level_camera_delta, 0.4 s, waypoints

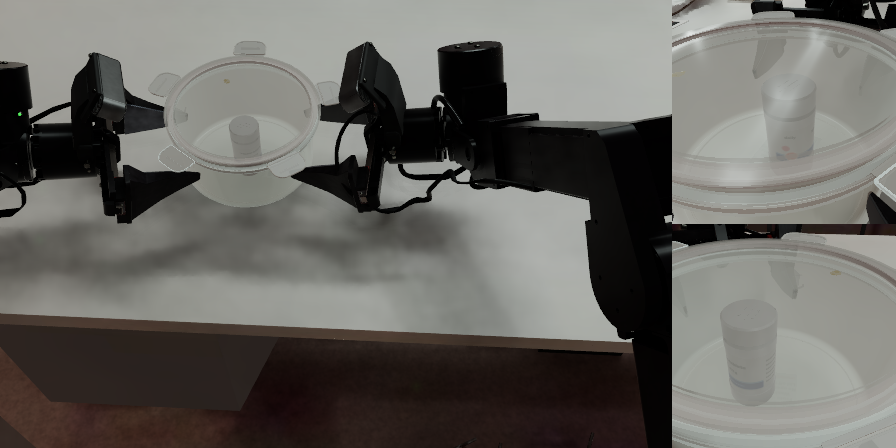R -27 540 502, -96 23 14, 14 2 99, 88. L -168 536 493, 94 22 27, 28 -1 -96, 88. Camera 606, 0 81 59, 100 0 0

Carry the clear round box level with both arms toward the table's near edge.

R488445494503497501500 L508450496502504499500
